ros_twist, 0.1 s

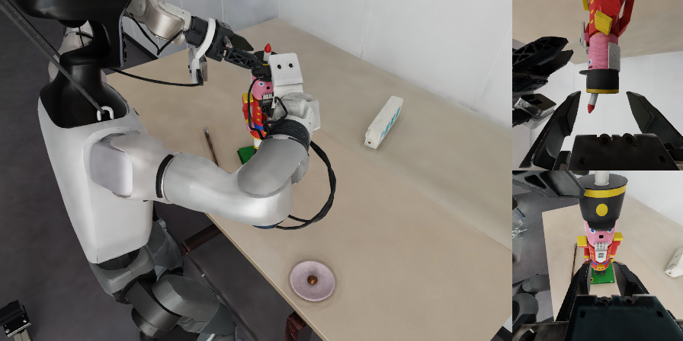R 318 -36 198, 29 81 -51, 94 -34 -1, 32. L 316 35 275, 82 -28 -49, 32 95 -1, 68. Camera -66 -547 624, 40 61 -69, 83 -56 0

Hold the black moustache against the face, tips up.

right_twist: {linear: {x: 0.000, y: 0.000, z: 0.000}, angular: {x: 0.00, y: 0.00, z: 0.00}}
right_gripper: {position: 0.033}
left_twist: {linear: {x: -0.021, y: 0.007, z: 0.014}, angular: {x: 0.00, y: 0.00, z: 0.00}}
left_gripper: {position: 0.069}
